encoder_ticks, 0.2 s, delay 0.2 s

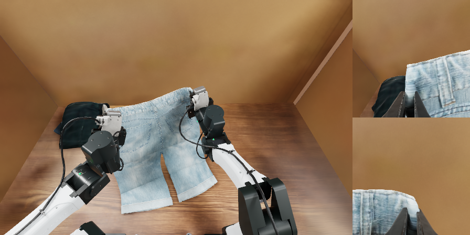R joints 14 89 58 38 -5 -9, 477 -117 366, 94 32 13, 29 -94 17, 9. L joints -34 59 51 1 -51 18, 334 188 373, 95 30 -8, 25 -89 -39, 9. Camera -41 -67 838, 64 2 -77, 1 -100 -3
2203,3055,2709,2480,1994,1941,9,1665,2718,2624,2059,1468,2250,9

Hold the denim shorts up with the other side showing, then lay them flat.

2247,2904,2692,2464,2128,1909,0,1719,2657,2703,2049,1619,2309,0
